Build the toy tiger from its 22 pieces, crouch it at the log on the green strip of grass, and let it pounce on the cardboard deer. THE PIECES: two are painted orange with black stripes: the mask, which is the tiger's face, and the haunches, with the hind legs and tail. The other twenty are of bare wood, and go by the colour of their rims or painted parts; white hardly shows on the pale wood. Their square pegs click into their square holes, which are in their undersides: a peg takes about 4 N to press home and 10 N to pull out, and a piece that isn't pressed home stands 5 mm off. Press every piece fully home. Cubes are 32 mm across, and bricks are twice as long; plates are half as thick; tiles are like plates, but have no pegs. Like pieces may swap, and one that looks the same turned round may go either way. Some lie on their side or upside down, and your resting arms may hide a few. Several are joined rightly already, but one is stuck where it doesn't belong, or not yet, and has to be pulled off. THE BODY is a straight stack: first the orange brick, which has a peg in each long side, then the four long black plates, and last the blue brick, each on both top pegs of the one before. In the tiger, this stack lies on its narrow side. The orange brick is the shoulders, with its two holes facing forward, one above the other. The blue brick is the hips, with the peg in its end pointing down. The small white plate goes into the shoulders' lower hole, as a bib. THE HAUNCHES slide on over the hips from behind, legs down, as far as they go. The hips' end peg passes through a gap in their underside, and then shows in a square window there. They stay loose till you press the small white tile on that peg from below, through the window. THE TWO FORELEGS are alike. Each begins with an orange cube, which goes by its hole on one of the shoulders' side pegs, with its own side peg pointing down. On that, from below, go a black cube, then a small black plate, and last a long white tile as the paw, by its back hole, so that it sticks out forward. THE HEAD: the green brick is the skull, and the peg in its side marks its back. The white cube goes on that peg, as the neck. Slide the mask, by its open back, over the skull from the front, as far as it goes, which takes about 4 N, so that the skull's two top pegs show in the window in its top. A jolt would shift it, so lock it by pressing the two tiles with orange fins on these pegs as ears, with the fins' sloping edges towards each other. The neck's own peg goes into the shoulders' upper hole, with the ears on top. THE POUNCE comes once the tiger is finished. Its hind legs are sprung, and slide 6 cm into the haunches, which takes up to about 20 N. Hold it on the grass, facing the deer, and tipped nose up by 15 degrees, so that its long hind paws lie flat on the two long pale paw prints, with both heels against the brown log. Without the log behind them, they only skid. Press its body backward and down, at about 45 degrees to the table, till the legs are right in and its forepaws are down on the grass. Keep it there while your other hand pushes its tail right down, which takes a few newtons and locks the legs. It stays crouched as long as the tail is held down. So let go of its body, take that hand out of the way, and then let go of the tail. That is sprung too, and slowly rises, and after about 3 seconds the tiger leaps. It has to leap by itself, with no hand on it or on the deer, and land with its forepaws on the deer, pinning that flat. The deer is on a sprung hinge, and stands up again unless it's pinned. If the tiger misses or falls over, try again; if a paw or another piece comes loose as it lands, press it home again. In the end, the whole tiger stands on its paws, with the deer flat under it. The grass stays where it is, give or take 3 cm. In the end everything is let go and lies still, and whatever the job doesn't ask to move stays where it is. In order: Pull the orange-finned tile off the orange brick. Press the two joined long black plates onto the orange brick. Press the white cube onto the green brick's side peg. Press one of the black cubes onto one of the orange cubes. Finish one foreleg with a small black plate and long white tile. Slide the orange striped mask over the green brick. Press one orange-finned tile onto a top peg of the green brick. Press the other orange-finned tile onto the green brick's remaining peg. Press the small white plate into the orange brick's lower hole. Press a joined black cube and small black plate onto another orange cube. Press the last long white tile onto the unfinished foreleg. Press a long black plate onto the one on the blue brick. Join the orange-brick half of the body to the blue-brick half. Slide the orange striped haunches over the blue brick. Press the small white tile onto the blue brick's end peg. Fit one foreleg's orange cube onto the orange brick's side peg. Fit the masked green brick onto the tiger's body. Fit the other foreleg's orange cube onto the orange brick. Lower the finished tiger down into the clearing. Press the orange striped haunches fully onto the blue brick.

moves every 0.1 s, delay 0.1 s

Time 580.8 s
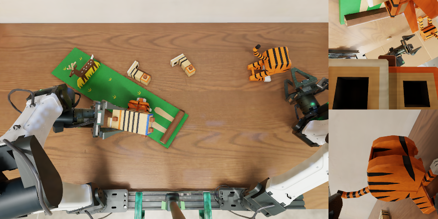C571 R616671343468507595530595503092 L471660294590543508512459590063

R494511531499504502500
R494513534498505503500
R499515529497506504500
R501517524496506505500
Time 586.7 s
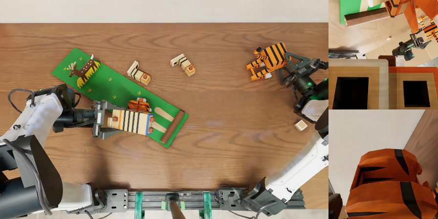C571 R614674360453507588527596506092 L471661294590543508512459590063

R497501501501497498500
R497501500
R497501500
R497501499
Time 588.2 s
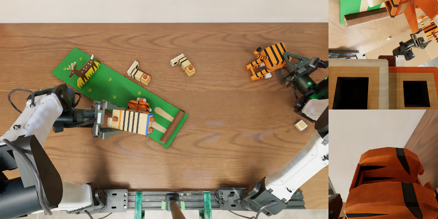C571 R614674361451507587528596508092 L471661294590543508512459590063

R500501500500500501460 L501498502506503502490
R500501500500500501460 L503495503512506504490
R500500500500500501460 L506489506524512508490
R500500500500500500460 L508483509534517511490
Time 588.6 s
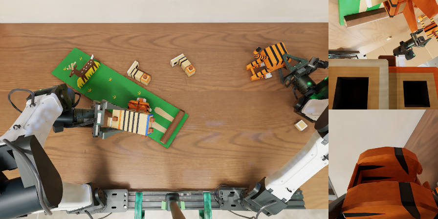C571 R614674361451507587528596508073 L471660295590544508515453587063

R500489500500500500460 L513476509544523514490
R500477500 L514473509549526515490
R495455502502499496490 L515471508551527516490
R490434503506499492490 L515470507552528516490
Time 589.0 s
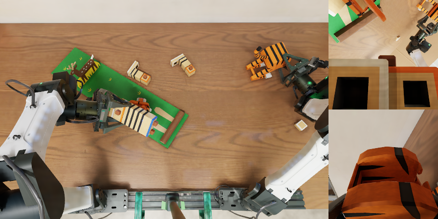C571 R613674361450510586526597504073 L475653298586551508539426554063

R478412507515496480490 L515467506552528515490
R469399509523495470490 L515465505553528515490
R462396507529494463490 L516462504554528515490
R460398504531494461490 L517460503554528515490
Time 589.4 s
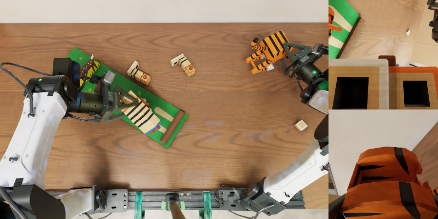C571 R603653363445511583541590516073 L480644299581557512557418501063

R457404497533495459490 L517457501554528514490
R454408492536495457490 L517455499554527514490
R449422488540495454490 L517456497555527514490
R446436485542494453490 L517456496556526514490
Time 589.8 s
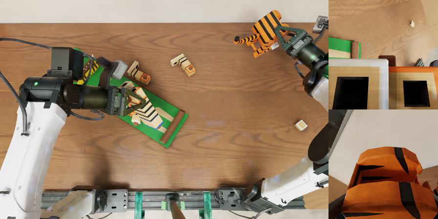C571 R587631363440509580567560544073 L485632300579558520559439447063

R446456481542495453490 L517465497556525514490
R447474477541496455490 L517474499556524514490
R449485475542497456490 L518487499554523514490
R451487474543497457490 L518502498552522514490
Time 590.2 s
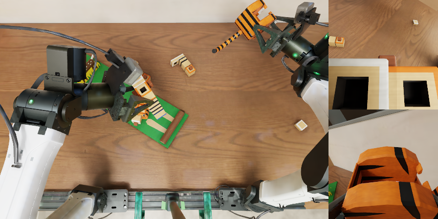C571 R566622358434505575575505566073 L491621301580551533544489411063

R453486471545498457490 L517512496550520515490
R454484469547498458490 L517513495550518515490
R456483466548499459490 L516509492552517514490
R459484464548499461490 L516506491553515513490
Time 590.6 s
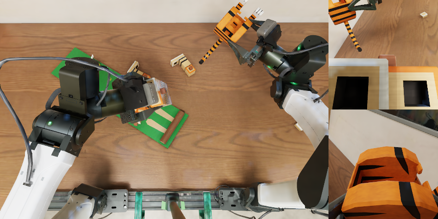C571 R550622350429502570563456564073 L498624301582542539525535410063

R462484462549500462490 L515504488553513512490
R463484461550500463490 L514504486553511512490
R467485461549501466490 L512503484551509511490
R471485461548501468490 L510501484550506509490
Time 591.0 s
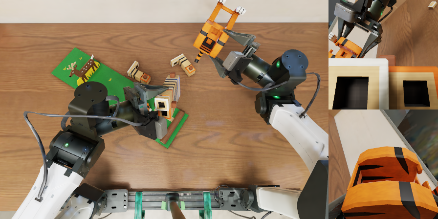C571 R534621338423498564534414538073 L504623298587525543506580440063

R478486464544503473490 L506500484545503507490
R482486466541503476490 L504500485541501506490
R488489467532504483490 L501500487534499505490
R491491467524504488490 L500499489530498504490
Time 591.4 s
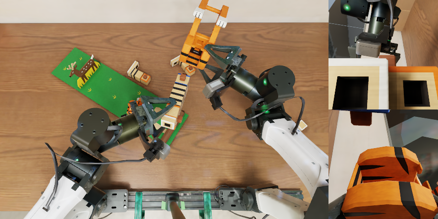C571 R523620326419494559508400500073 L508622291590509542499598482063

R496492471515505494490 L499498492524497502490
R499491477510505497490 L499498494519496501490
R504493486506505499490 L498499497512496501490
R506494493504505500490 L497499499507496500490
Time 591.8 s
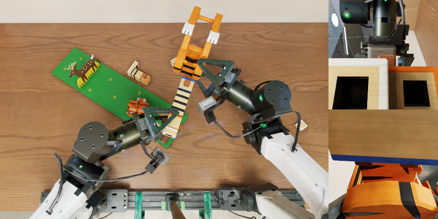C571 R520619318419492557500401486074 L508622288591501541496600505063

R506495496503505501490 L497498501505495499490
R506495496503504501490 L497498501504496499490
R505495495503503501490 L497498501503496499490
R505494495503503501490 L497497501503496499490
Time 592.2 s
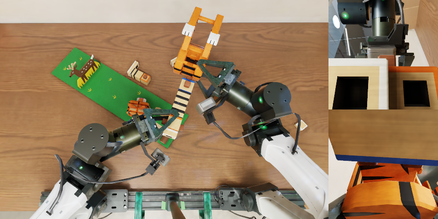C571 R520620318419492559499401485074 L508622287591501541495600508063

R505494495503503501490 L497497501503496499490
R505494495503503501490 L497497501502496499490
R505494495502503501490 L497497501502496498490
R505494495502503501490 L497496501502496498490
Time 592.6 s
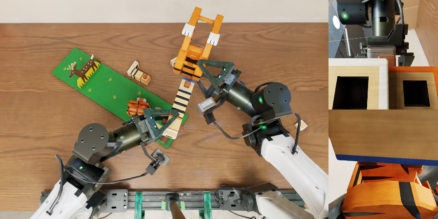C571 R520620318419492559499401485074 L508623287591501541495600508063

R504493496502503501490 L497497501502496498490
R504495496502502501490 L497496501503496498490
R503496496 L497496501503496498490
R503496496 L497497501503496498490
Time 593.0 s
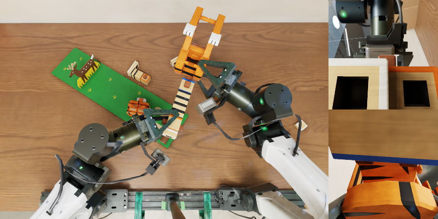C571 R520619317420491559499401484074 L508623287591501541495600508063

R503495496 L497497501502496498490
R503495496 L497497501502496499490
R503495496 L497497501502496499490
R503495496 L497497501502496498490
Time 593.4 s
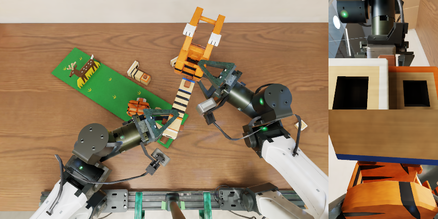C571 R520619317420491559499401484074 L508623287591501541495600508063

R503495496 L497496501503496498490
R503495497 L497496501502496498490
R502497499 L497496501502496498490
L497496501503496498490
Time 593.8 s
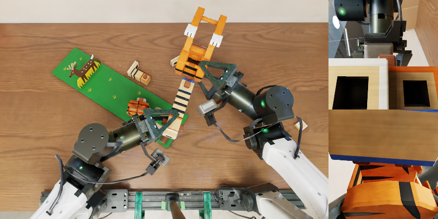C571 R521618316420490560499402482074 L508623287591501541495600508063

L497496501503496498490
L497496501503496498490
L497497501502496498490
R502502498499502502490 L497497501502496498490
R503504495499503503490 L498498501501497499490
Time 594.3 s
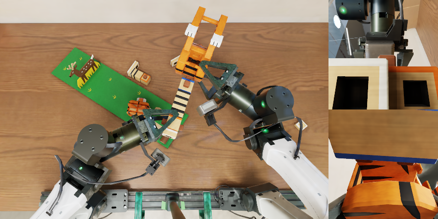C571 R521618316421489560499402482074 L508622287591500542495599509063

R503505493498503503490 L499499501501497499490
R502503492498503504490 L499499501501497499490
R501501493499502503490 L499499501501497499490
R499500494 L498499501501497499490
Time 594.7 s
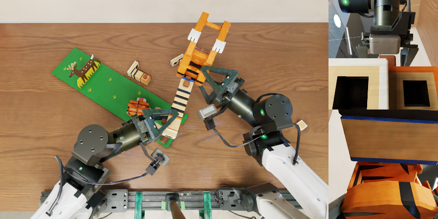C571 R522620314423488563501402482074 L508622288590500543495599509063

R499500495
R498500495
R496500494498499501490 L498499502501497499490
R494502492498498500490 L497499503501496499490
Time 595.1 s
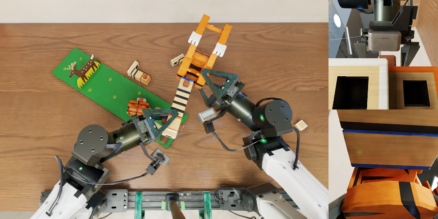C571 R522620312423487563502402482074 L508622288590500543495599510063

R494502492498497500490 L497499504501496499490
R494503492498496500490 L497499504501496499490
R494503494498496500490 L497499504501496499490
R495503494498496500490 L497499505501496500490
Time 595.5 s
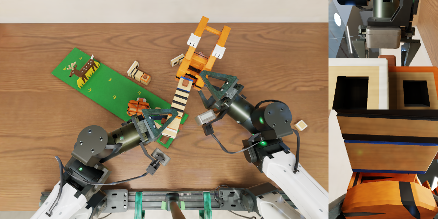C571 R521619311423487563502402482074 L508622288590500544495599510063

R495502494498496500490 L497499505501496500490
R495502495499496500490 L497499504501496499490
R495502495498496500490 L497498504501496499490
R495503495498496500490 L497499505501496499490
R495502495499496500490 L497499504501496500490
R495502495498496500490 L497499505501496500490
R495503495498496500490 L497498505501496499490
R495502495499496500490 L497498504500496499490
R495503495498496500490 L497499504500496500490
R495502495498496500490 L497498505501496500490
R495502495499496500490 L497498505501496499490
R495502495499496500490 L497498505501496499490
R495502495499496500490 L497498505501496499490
R495502495498496500490 L497498505501496500490
R495502495498496500490 L497498505501496500490
R495502495499496500490 L497498505501496499490
R495502495499496500490 L497498505501496499490
R495502495498496500490 L497498505501496499490
R495502495498496500490 L497498505501496499490
R495502495499496500490 L497498505501496500490
R495502495499496500490 L497498505501496500490
R495502495498496500490 L497498505501496499490
R495502495498496500490 L497498505501496499490
R490503490499491499490 L495498510500493499490
R486503486498485497490 L492498514500490499490
R483503486498485497490 L494499512500491500490
R479502486499485498490 L496500510500493500490
